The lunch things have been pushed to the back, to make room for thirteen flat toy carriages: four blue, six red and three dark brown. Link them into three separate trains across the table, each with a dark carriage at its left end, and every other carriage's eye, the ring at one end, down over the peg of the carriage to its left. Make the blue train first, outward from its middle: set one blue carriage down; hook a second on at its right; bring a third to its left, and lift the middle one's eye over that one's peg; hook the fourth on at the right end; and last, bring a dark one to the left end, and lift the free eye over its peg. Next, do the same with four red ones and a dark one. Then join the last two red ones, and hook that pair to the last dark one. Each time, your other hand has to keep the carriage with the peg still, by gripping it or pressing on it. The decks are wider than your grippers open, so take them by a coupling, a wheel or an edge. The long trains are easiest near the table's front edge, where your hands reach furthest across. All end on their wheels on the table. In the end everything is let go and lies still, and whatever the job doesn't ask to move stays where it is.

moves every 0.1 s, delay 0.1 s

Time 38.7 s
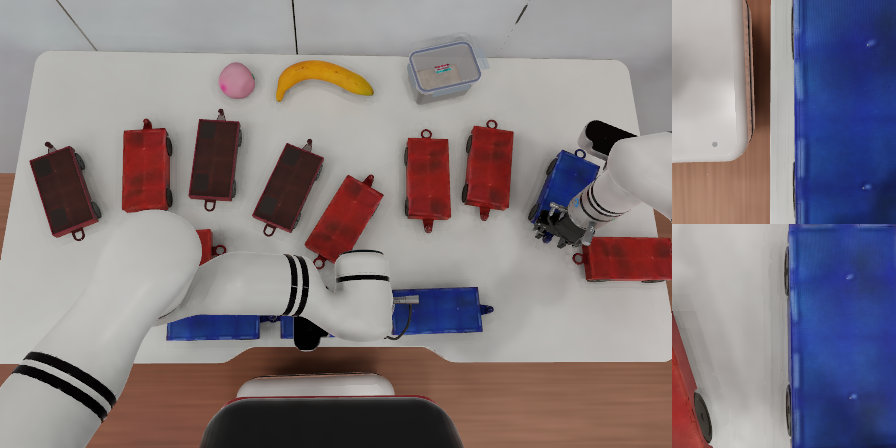C574 R599706302508600496590491457035e598601258 L524707269518598500499500600021e462604268

R499509499
R500504500500500500465
R500501500500500500465
R500500500500500500478
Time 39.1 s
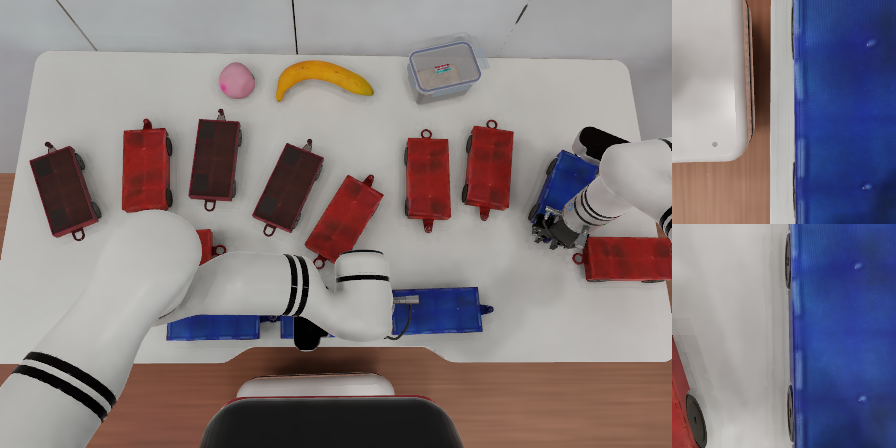C574 R598708301508600496590491456013e597603258 L524707269518598500499500600021e462604268

R500500500500500500488
R500500500500500500488
R500500500500500500488
R499493499500498500490
R499486498500496500490
R499473492500484500490
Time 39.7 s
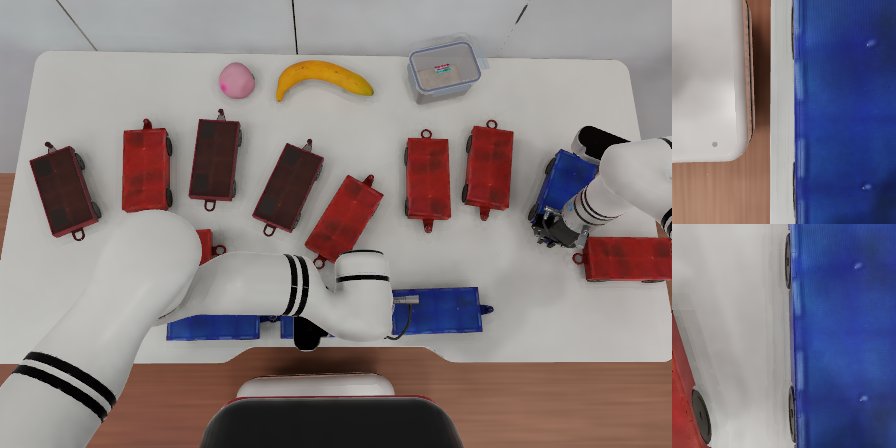C574 R598706301508600496591491459013e599600256 L524707269518598500499500600021e462604268

R498464485500473500490
R501466480501463499490
R503471477501458499490
R507483475500457499490
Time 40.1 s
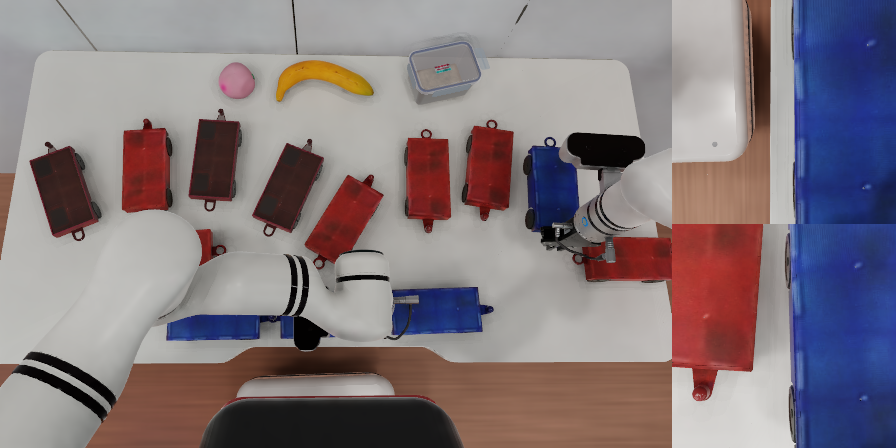C574 R595693294508600501599492510013e608591249 L524707269518598500499500600021e462604268

R511491475500457499490
R516497474500457499490e516490467
R520499475500457499490e514491465
R527502474500458499490
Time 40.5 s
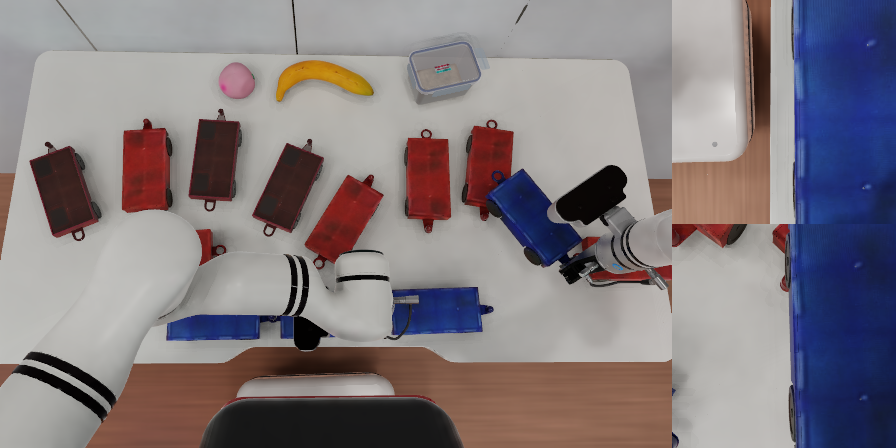C574 R600691285506600506571491570013e614585237 L524707269518598500499500600021e462604268

R531502474500458500490
R535503475500460500490
R538505476500462499490
R530505481500473499490
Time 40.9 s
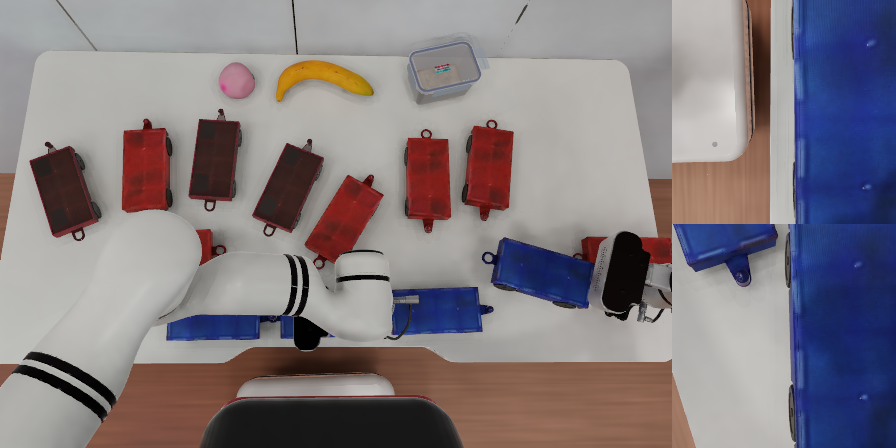C574 R613693275502600509513491599013e617581226 L524707269518598500499500600021e462604268

R520504486500483500490e501504484
R508502495501492501490e500505491
R502502496
hold
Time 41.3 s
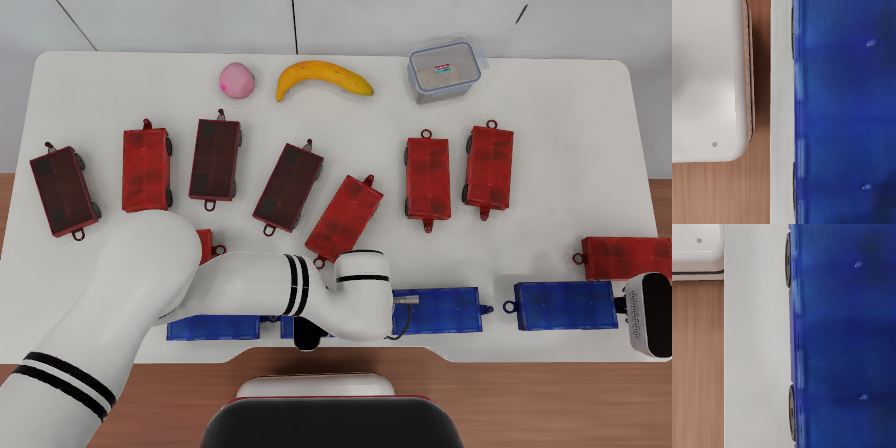C574 R618694272501600509499491600013e618581221 L524707269518598500499500600021e462604268

hold
hold
R497505500
R495509500
R492517500
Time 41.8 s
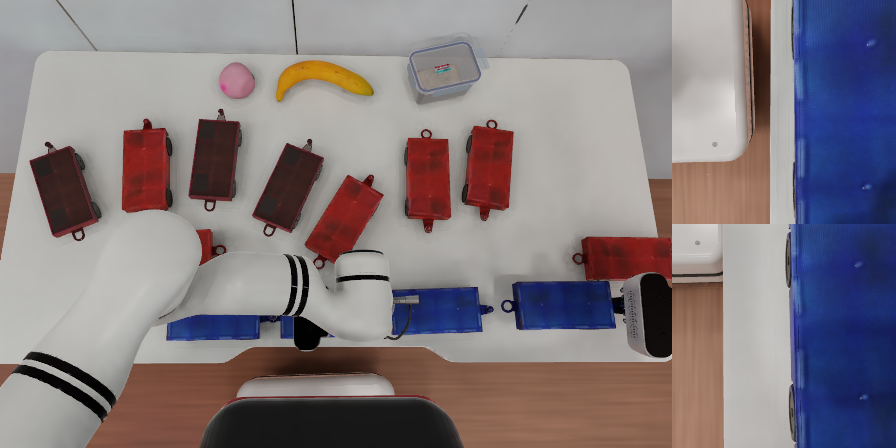C574 R618695272500600509499491600013e618583221 L524707269518598500499500600021e462604268

R491523501
R493523500
R497520500
R499516501
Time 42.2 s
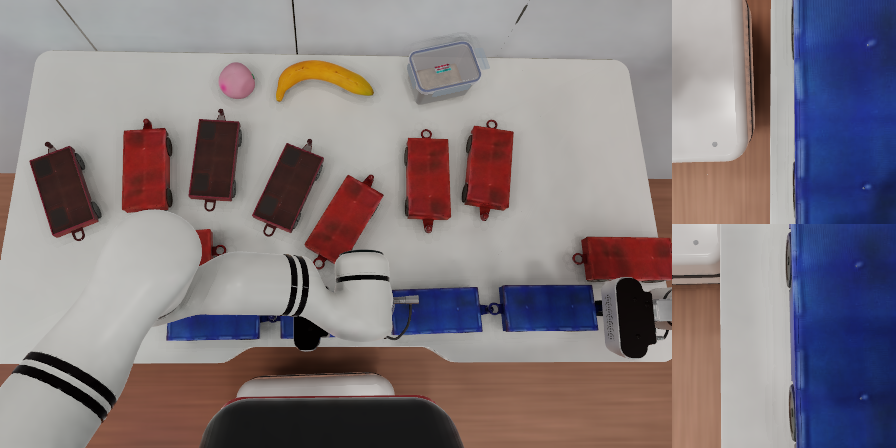C574 R616704272501600509499491600013e617588223 L524707269518598500499500600021e462604268

R498514501
R498509501
R499506500
R500503500
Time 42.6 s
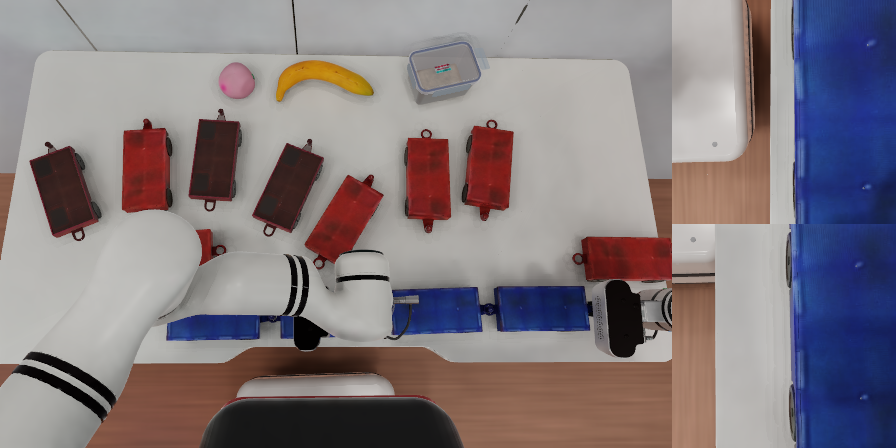C574 R615708272500600509499491600013e616592223 L524707269518598500499500600021e462604268

hold
hold
hold
L500500500500500500515
L500500500500500500515
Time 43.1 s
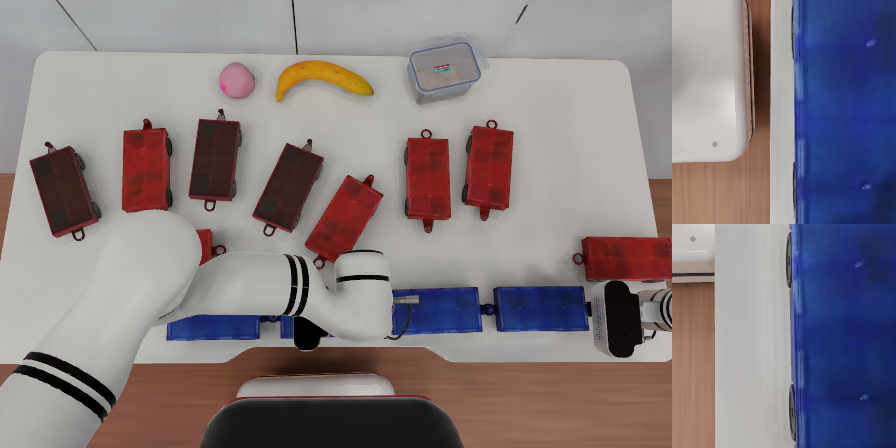C574 R615708272500600509499491600013e616592223 L524707269518598500499500600021e462604268

L499500500500500500513
hold
hold
hold
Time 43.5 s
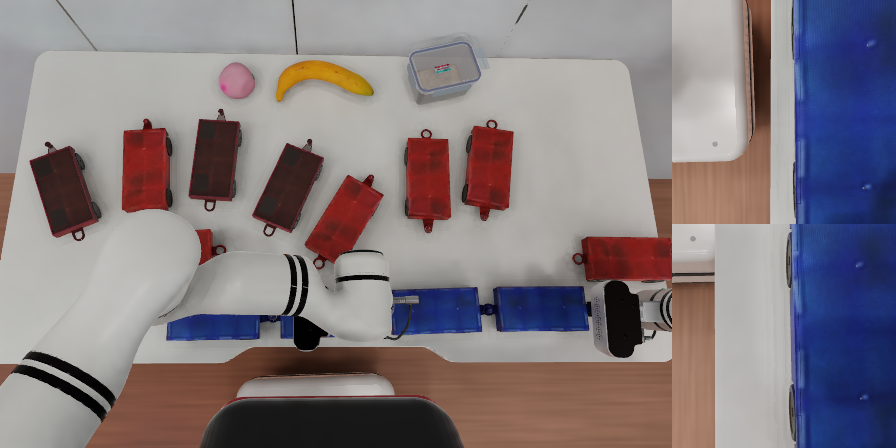C574 R615708272500600509499491600013e616592223 L524707269518598500499500600034e461603269

hold
L498492500
L497483500
R502500500 L494469503500499500500
R504500500 L491460504
R512500501 L480466517499489502500
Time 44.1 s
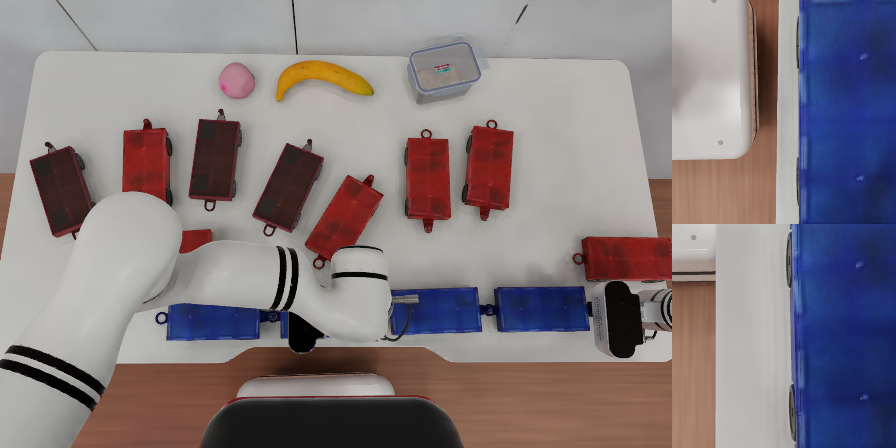C574 R616708272500600509498491600013e616593223 L522697269518598499498501600034e457599272

R518500500 L471477529498480504500e479480512
R523499499 L458484541496470505500
R524500499 L450486547495463506500
R526500499 L444490552496460507500
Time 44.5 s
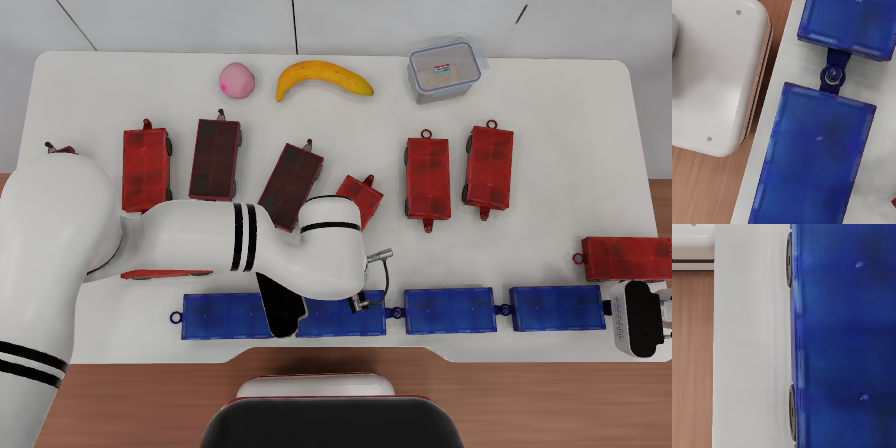C574 R625708272501600510498490600013e616594224 L506689283511599500458505591034e448592276

R524500499 L446491550497460506500
R523500500 L447493548498461506500
R523501500 L448494548498461506500
R519501501 L462496534499471504500
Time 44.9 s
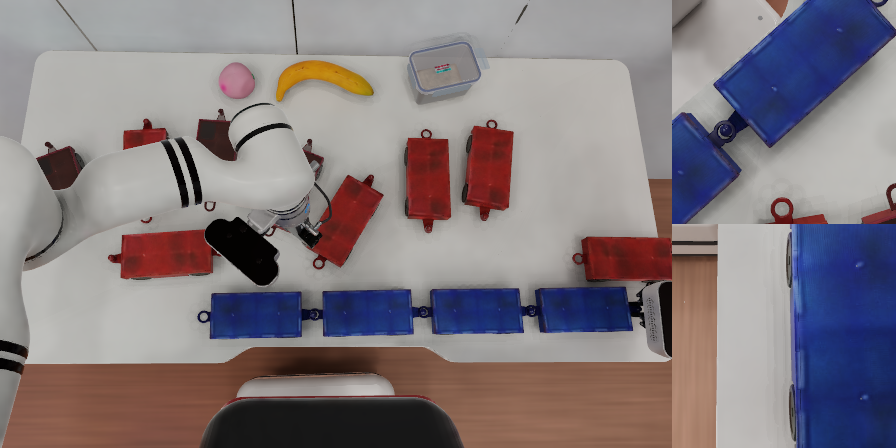C574 R637708272501600509498491600013e615596225 L484686304502600501415501553034e440589278

R514500501 L474498522499481502500e496504499
R507500501 L490499508499491501500e499505499
R502500501 L496501502
R498500501500501501523 L503501497
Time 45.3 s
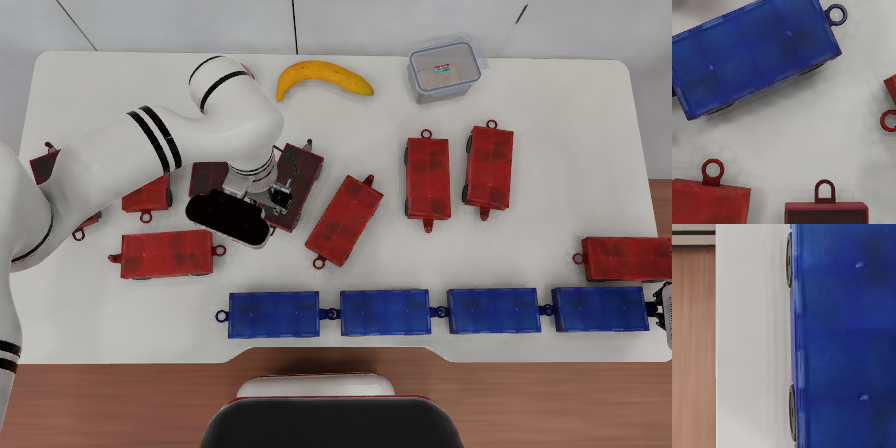C574 R641708272501600509499491600013e614598228 L477686309499600500407499538034e438590277

R499500500500501501523
R499500500500500500520
R499500500500500500505
hold
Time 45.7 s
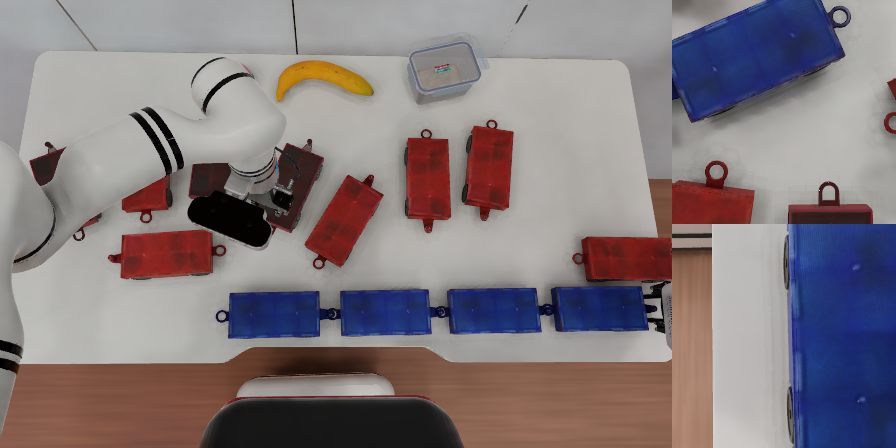C574 R640708272500600510499490600035e614598228 L478686309499600500407499538034e438590277

hold
hold
R500494499
R500489499
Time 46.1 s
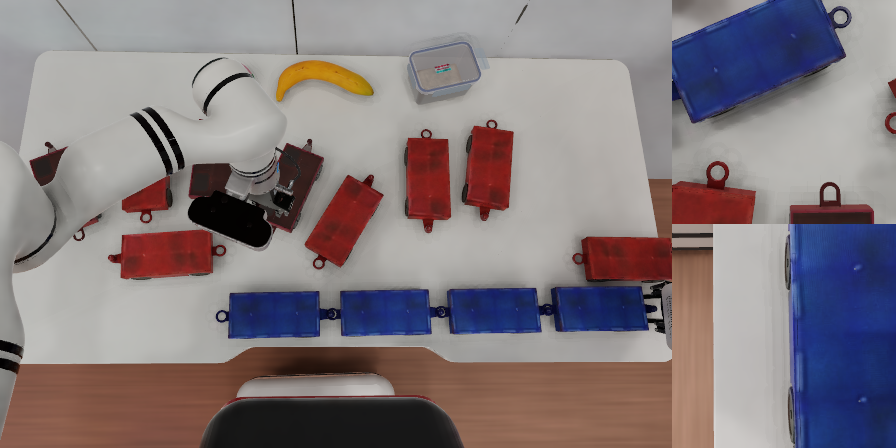C574 R640708272500600509499491600035e614597227 L478686309499600500408499538034e438590277

R500474498
R500463497
R508461497
R513466496
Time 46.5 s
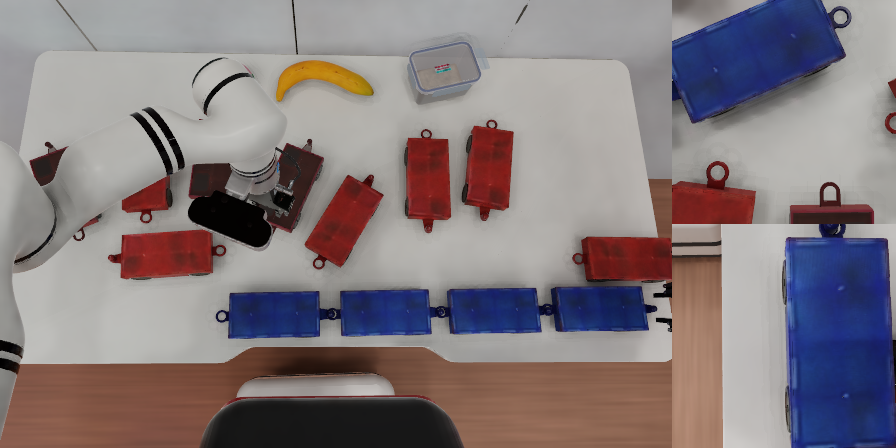C574 R641695271500600509499491600035e617590224 L478686309499600500408499538034e438590277

R514477497
R513487498
R508495500
R501498502
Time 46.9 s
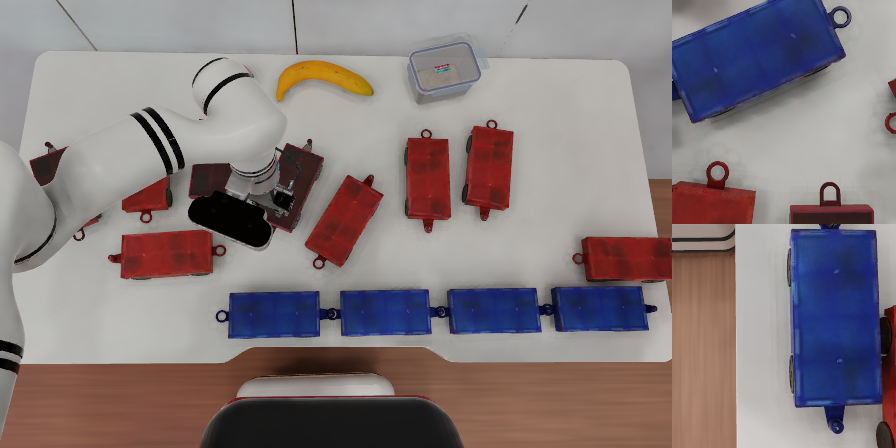C574 R646689270501600509499491600035e618585223 L478686309499600500408499538034e438590277

R498499502
hold
hold
hold
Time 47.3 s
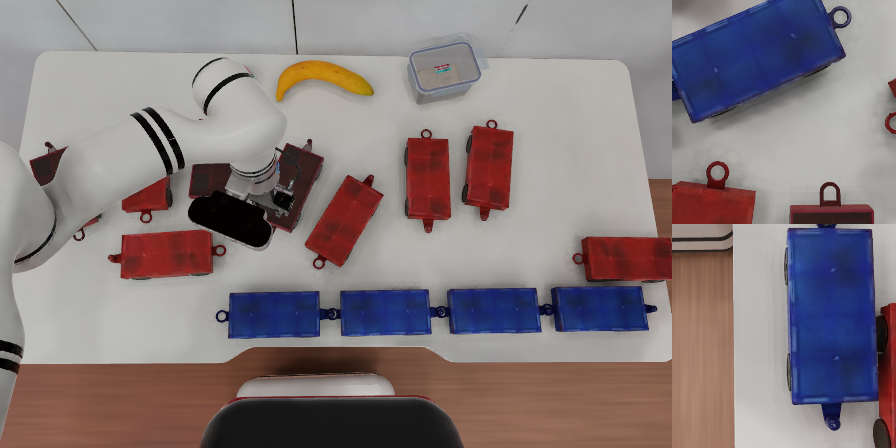C574 R645689270500600509499491600035e618585223 L478686309499600500408499538034e438590277

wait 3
L498506495
L496511491
L493523486
L491531484
L494536487
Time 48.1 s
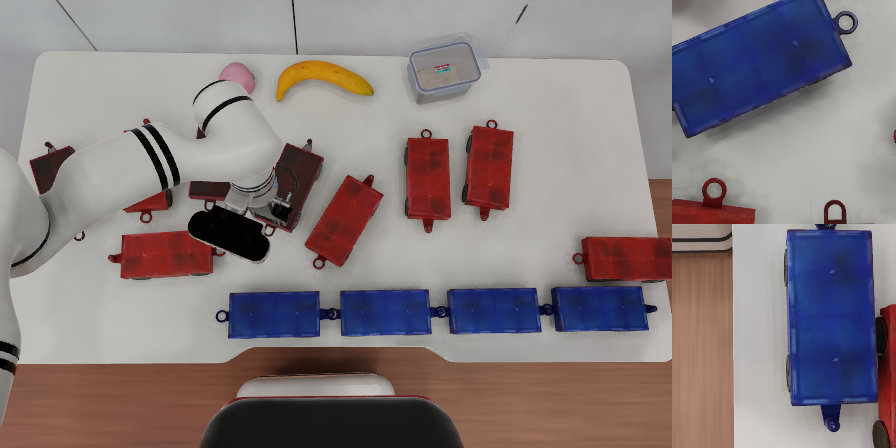C574 R645689270500600509499491600035e618585223 L476694305499600501408499538034e436594276

L498535493
L501529498
L502524498
L502515500
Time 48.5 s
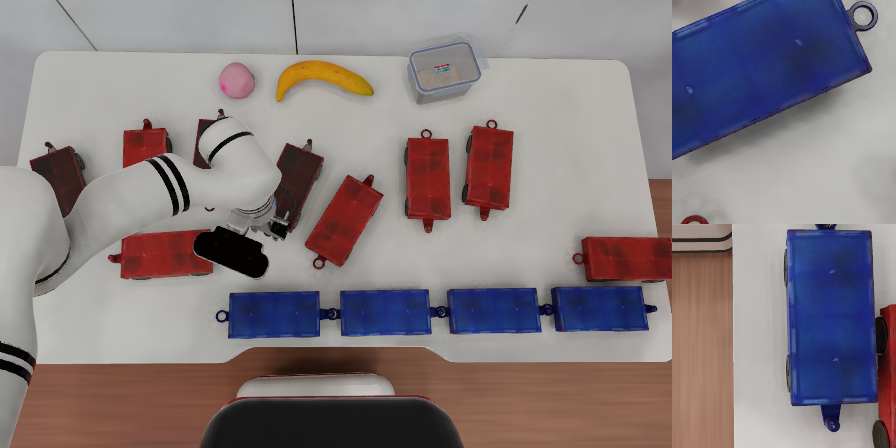C574 R645689270500600509499491600035e618585223 L476705304499600500408499538034e437600274

L501509500
L500504500500500499466
L500501499500500499466
L499500500500500499477
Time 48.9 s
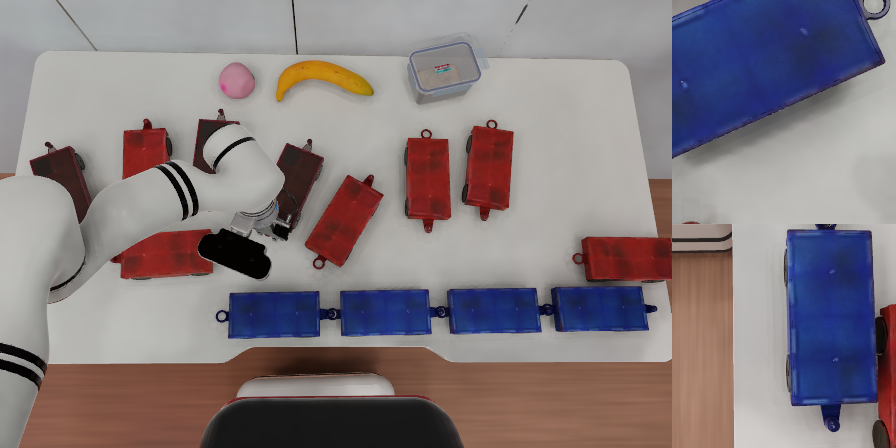C574 R645689270500600509499491600035e618585223 L476707303500600500408500539019e439602274

L499500501500499500482
L499500501500499500482
L500500500500500500482
hold
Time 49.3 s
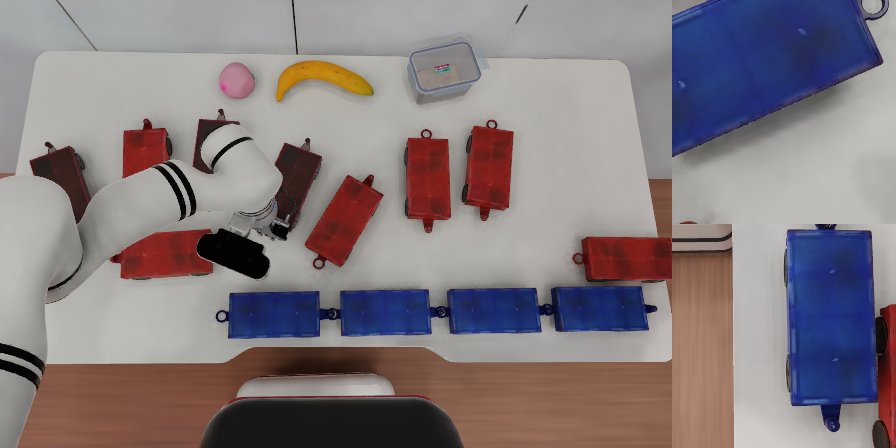C574 R645689270500600509499491600035e618585223 L476707303500600500408500538019e437602274

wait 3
L498493499
L496486498500501500490
L480475493500507500490
L467468487500513500490
L450469482501517501490
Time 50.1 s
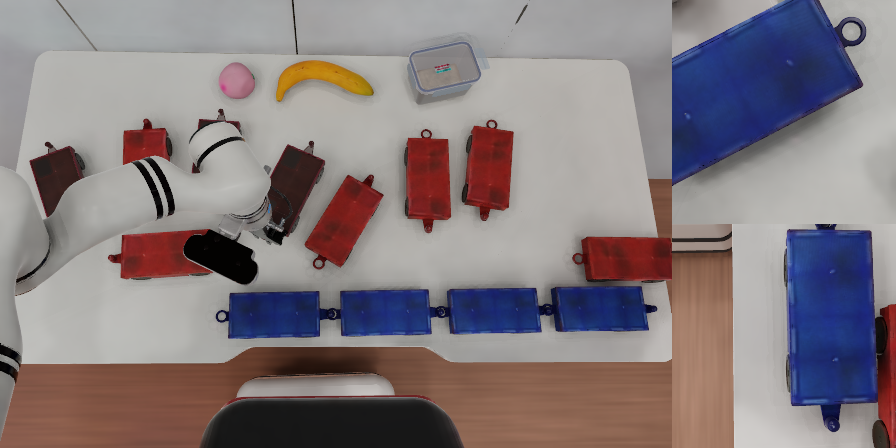C574 R645689270500600509499491600035e618585223 L471698299501600499413501549019e427596274

L444473479501520501490
L438482477501521502490
L437488477501522501490
L437495475501523501490e446488465
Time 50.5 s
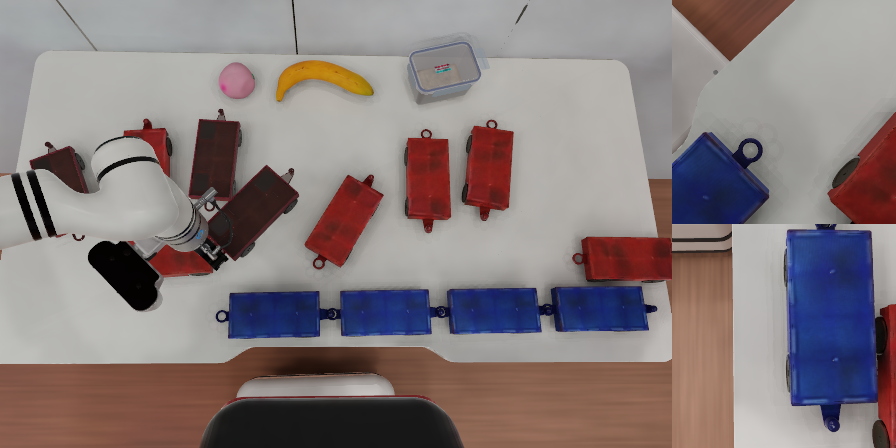C574 R645689270500600509499491600035e618585223 L450690288501600500434501576019e406588267

L437498475501523501490e451489460
L438501473500524501490
L437501473500524501490
L437503472501524501490
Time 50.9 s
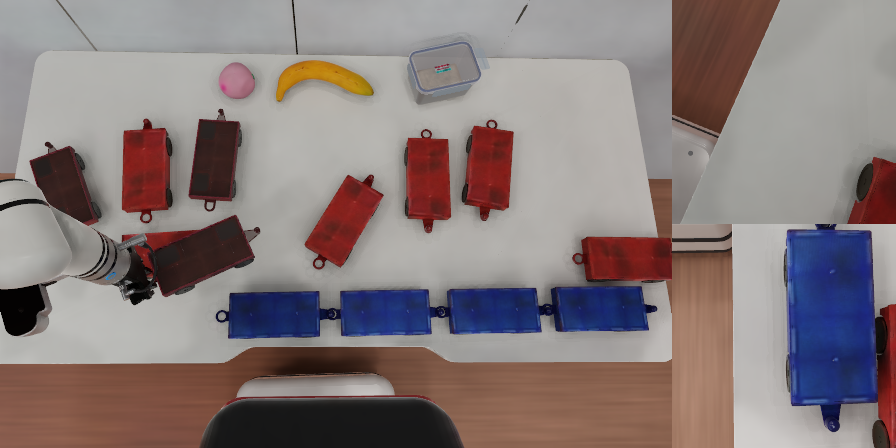C574 R645689270500600509499491600035e618585223 L426690278501600500469500595019e389582252

L438504471500524501490
L451511476500519501490
L463517482500513501490e489502475
L484525490500507500490
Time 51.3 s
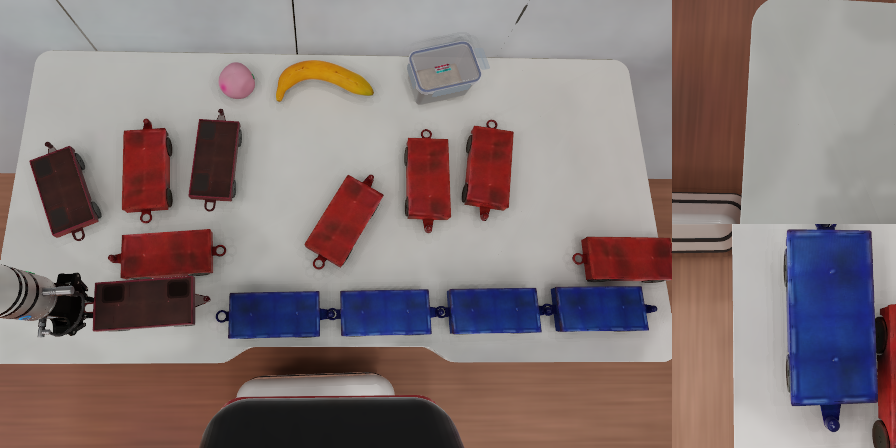C574 R645689270500600509499491600035e618585223 L406694268500600500500500600019e381578240

L498531495
L509529499
L507524499
L504515500
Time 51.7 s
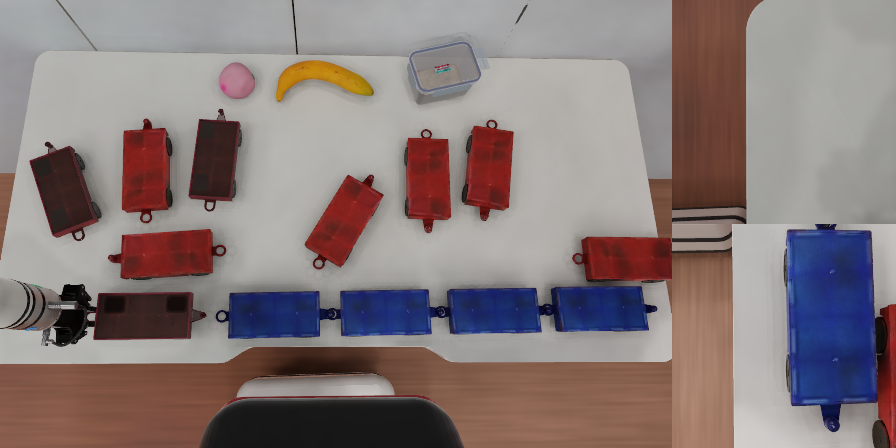C574 R645689270500600509499491600035e618585223 L406705267500600500500500600019e381585238

L503509499
L501504500
hold
hold
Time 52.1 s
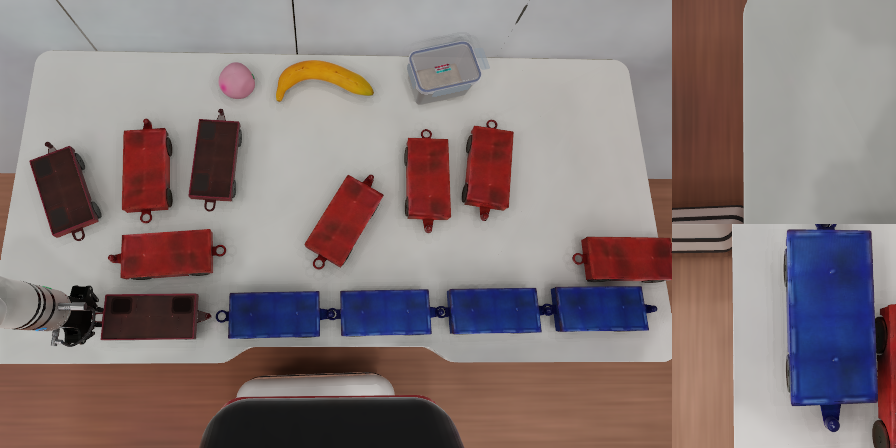C574 R645689270500600509499491600035e618585223 L407707267500600500500500600019e381588239

hold
R491500500
R481500500499500501500
R461499498498499503500
R447498497499499504500
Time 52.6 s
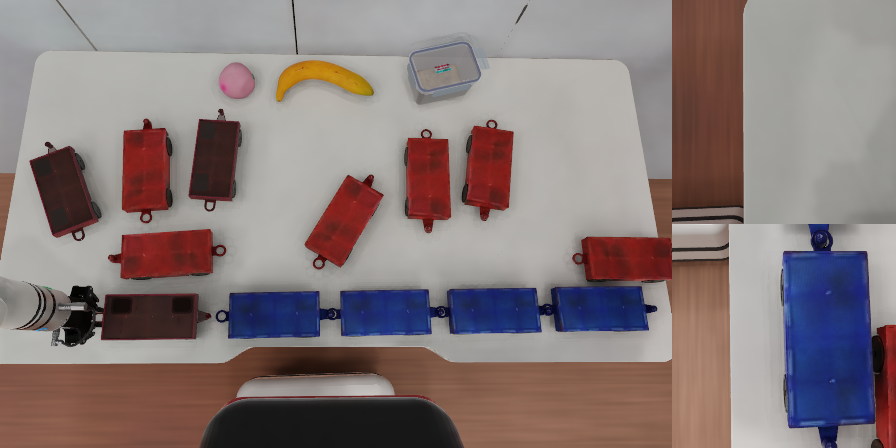C574 R636689271498600509501491600035e618582222 L407707267500600500500500600019e381588239

R438498497499498505500
R439499496498498504500
R436498498499498504500
R436498500499498504500e500502502
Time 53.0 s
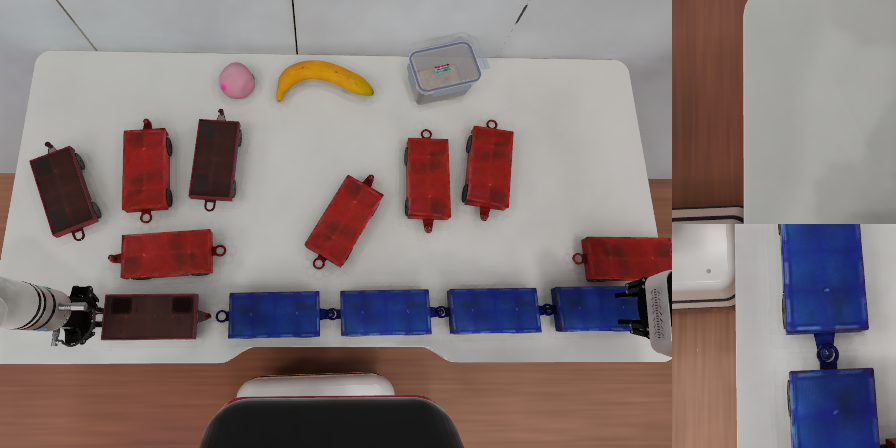C574 R610688270491599507501493600035e618579220 L407707267500600500500500600019e381588239

R436498500499497504500e500509505
R433500500499497505500
R432500499499497505500
R433500500500497505500
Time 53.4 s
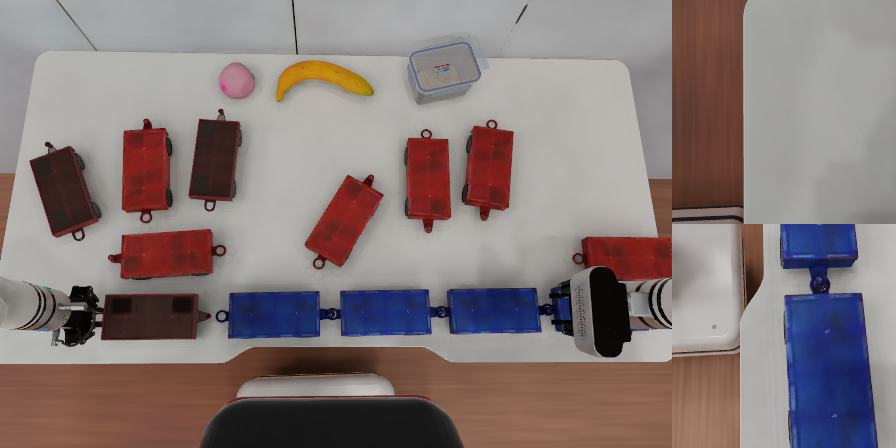C574 R583687270484599505501495600035e617583225 L407707267500600500500500600019e381588239

R432500500500497505500
R432501500499498505500
R431501501499497505500e484539529
R430501501500497505500e478543530
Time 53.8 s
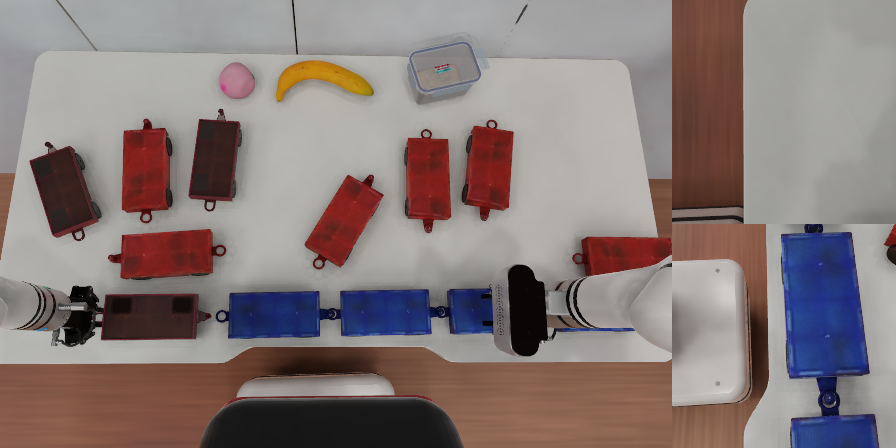C574 R556688269478598504500496600035e613593235 L407707267500600500500500600019e381588239

R428501499500498506500
R429501499499497506500
R429502499499497505500
R429502500500498505500
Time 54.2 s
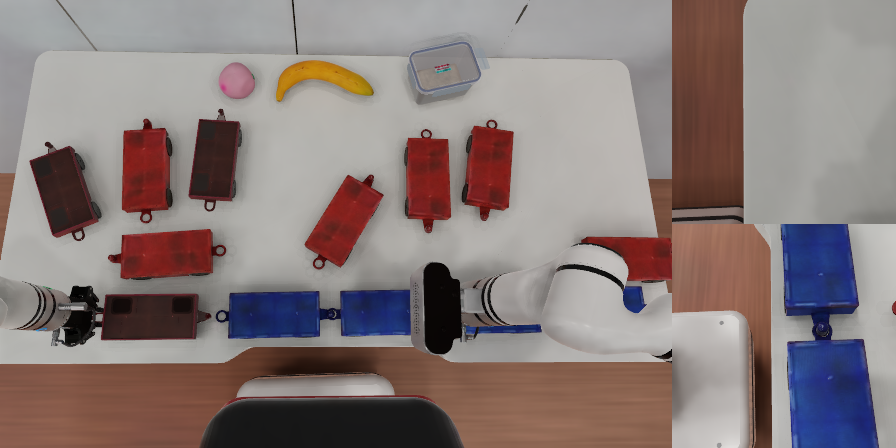C574 R529688269471596502500498600035e601608247 L407707267500600500500500600019e381588239

R429502499500497506500e451535523
R430503498499498506500e448533518
R429503497498499505500
R429502497499498505500
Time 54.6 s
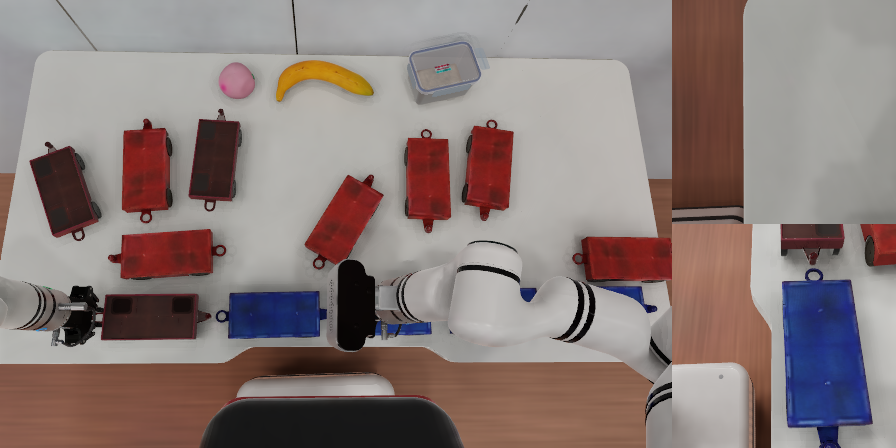C574 R501690269464593501499499600035e582619256 L407707267500600500500500600019e381588239

R432502497500498505500
R434503496499498505500
R450502497499498504500
R466501497500499503500
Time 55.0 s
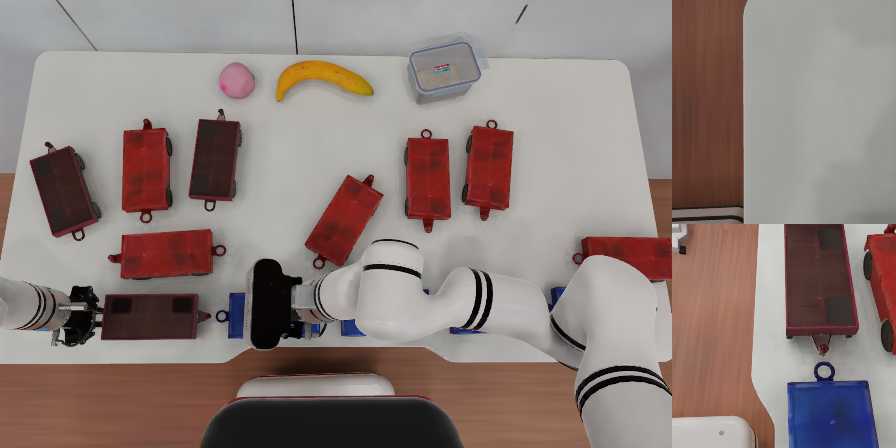C574 R477691268458591499497500600035e564623261 L407707267500600500500500600019e381588239

R485501499
R495500499
hold
hold
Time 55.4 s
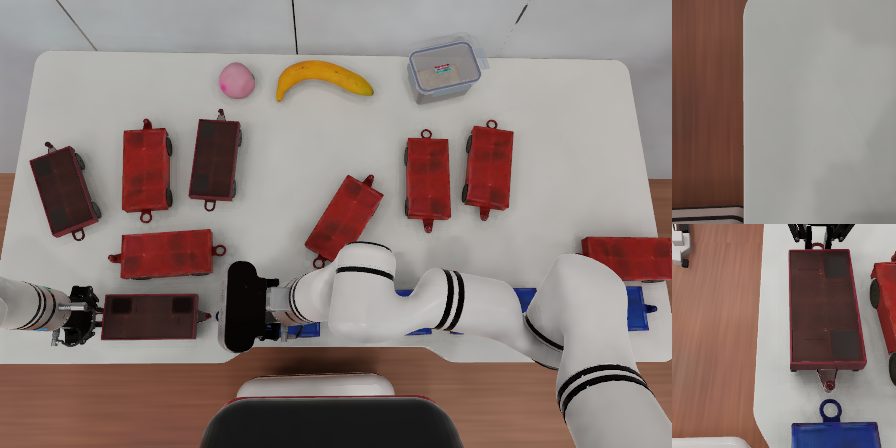C574 R473691268457590499497500600035e558624261 L407707267500600500500500600019e381588239

R493503500
R485506500
R471511498
R463515498e466492507
R466521496e469491506
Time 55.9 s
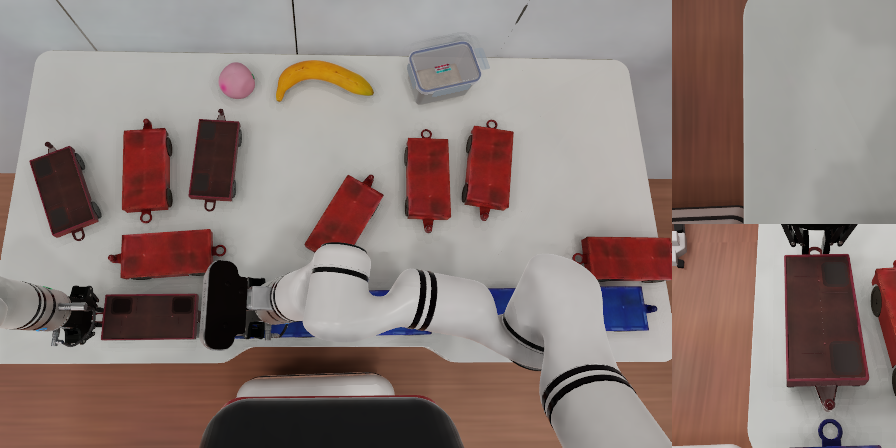C574 R464695268458591499498500600035e551624261 L407707267500600500500500600019e381588239

R474525498
R485526498
R489522497
R494515498e491493505
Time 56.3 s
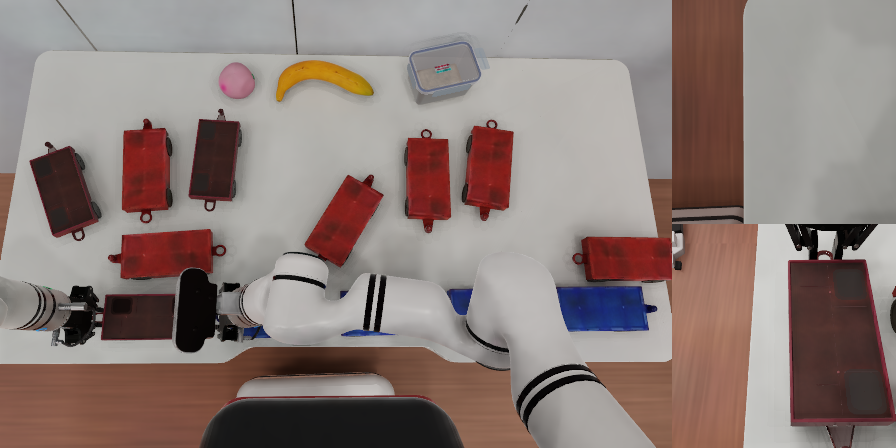C574 R456705268458591499498499600035e543622261 L407707267500600500500500600019e381588239

R497508498e494489509
R499502502500500500465
R501501503500500499465
R500500501500500500477
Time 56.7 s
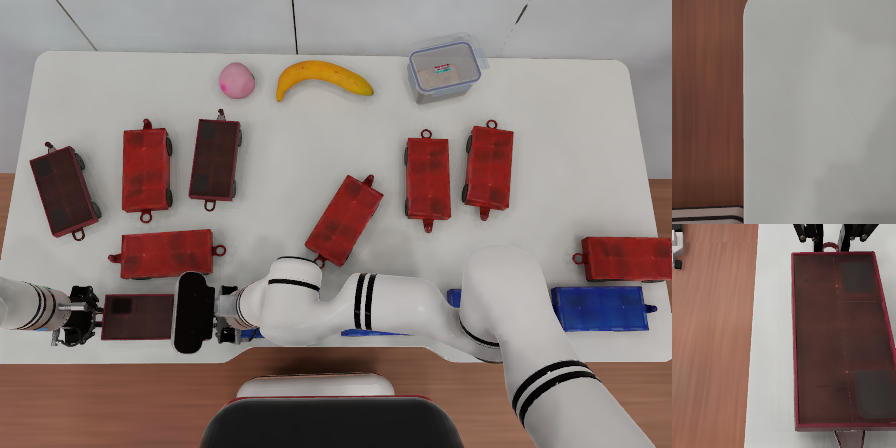C574 R455707267458591499498500600021e541620263 L407707267500600500500500600019e381588239

R500500500500500500480e499495505
R500501499500500500480e499495504
R501500501500499500480
hold
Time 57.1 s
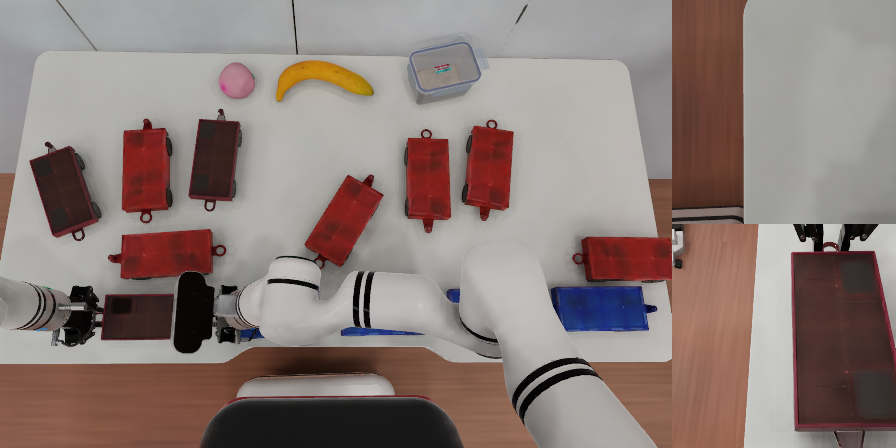C574 R455707267457591499497500600021e541619264 L407707267500600500500500600019e381588239

hold
hold
hold
hold
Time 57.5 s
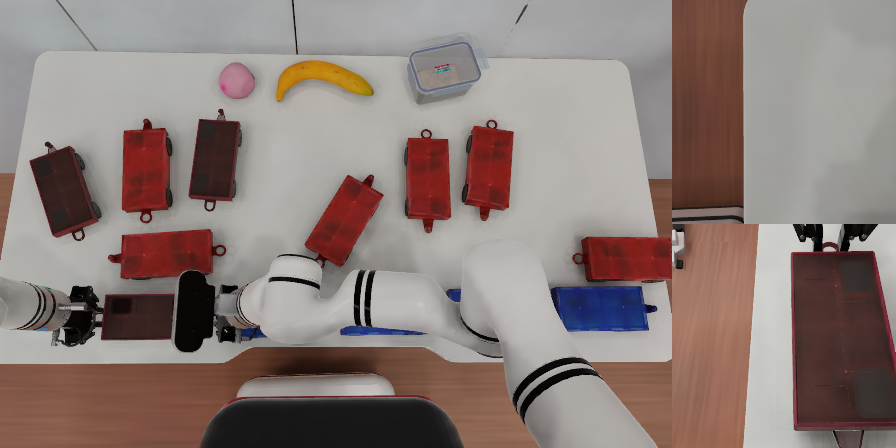C574 R455707267457590498497500600021e541619264 L407707267500600500500500600019e381588239

hold
hold
R500496500
R500492500
R498488499
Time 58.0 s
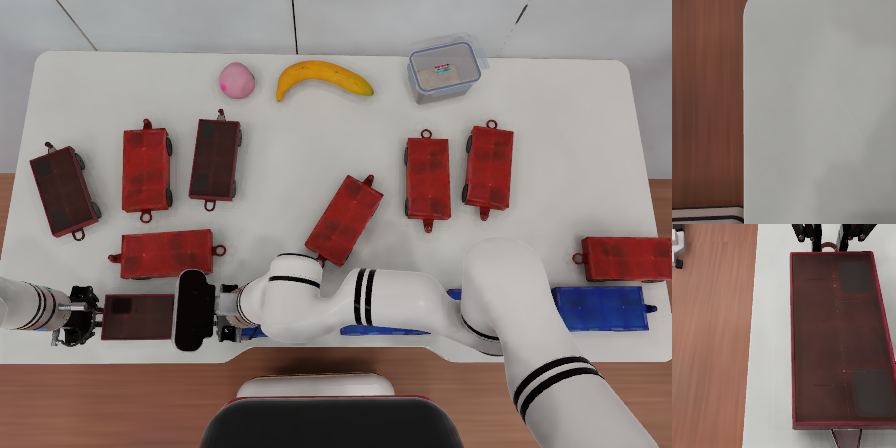C574 R456706268458591498497500600021e541617265 L407707267500600500500500600019e381588239

R497487499e496485511
R490491500e489484509
R485495502
R486499500
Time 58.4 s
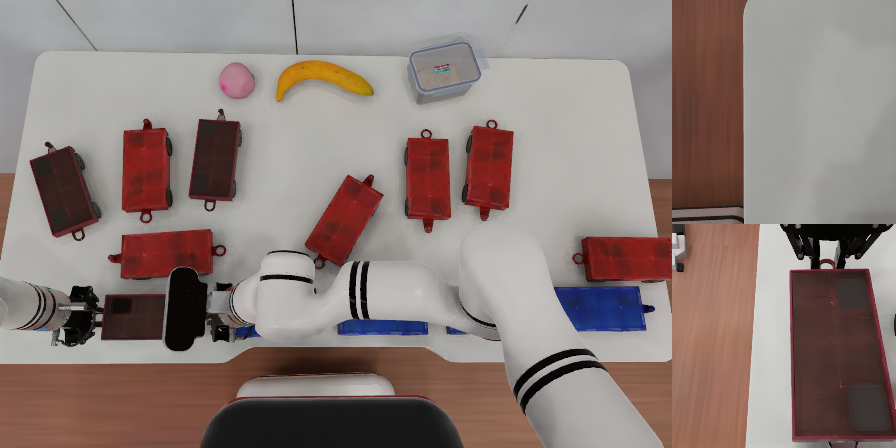C574 R453702268458591499497500600021e539614267 L407707267500600500500500600019e381588239

R490501497
R495506498e491494501
R497510498e492494501
R499509500
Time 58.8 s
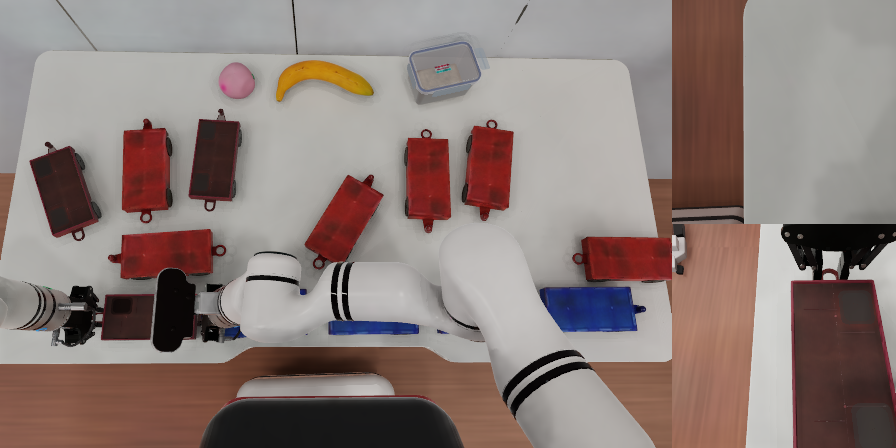C574 R450705268458591498497500600021e535613267 L407707267500600500500500600019e381588239

R499507500
R499503498
R500501498
R500500498
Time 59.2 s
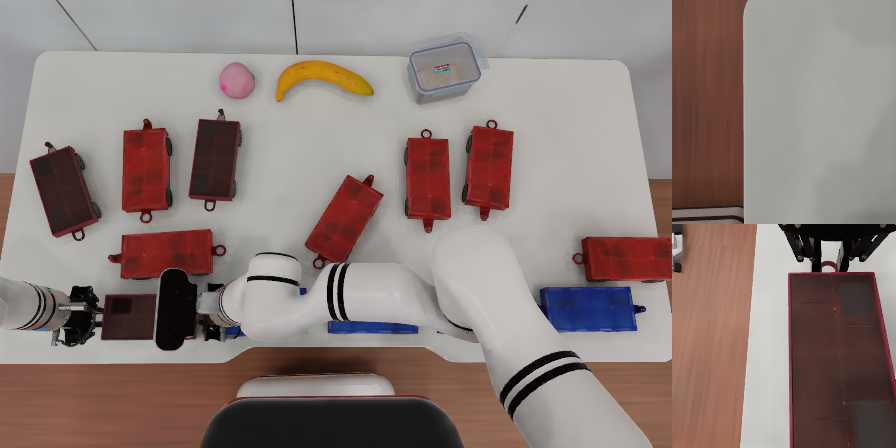C574 R450706268458591499497500600021e534613266 L407707267500600500500500600019e381588239

R500500498
hold
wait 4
R500500500500500500515
R500500500500500500515
